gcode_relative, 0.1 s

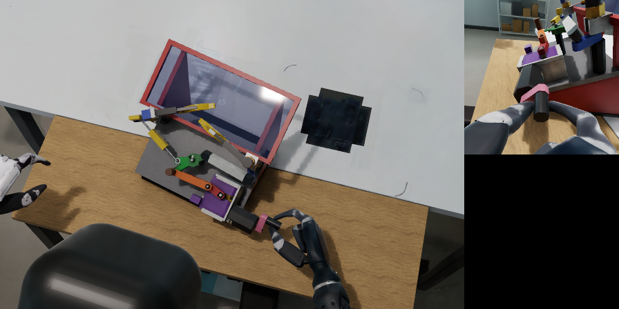R 394 -96 99, 19 95 -26, 98 -17 13, 14, tips 1 93 167, 1 131 180, -12 97 120, -32 101 120, -51 103 119. L 310 324 214, 53 -50 -69, 82 8 57, 36, tips -13 106 157, -14 164 162, 5 116 106, 20 117 104, 41 119 105. Camera -16 -147 1315, 39 13 -91, 31 -95 0

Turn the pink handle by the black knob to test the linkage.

T1 G91 G1 X-3.3 Y0.9 Z1.1 A0.0 B0.0 C0.0 S0.0
T2 G91 G1 X0.0 Y0.0 Z0.0 A0.0 B0.0 C0.0 S39.7
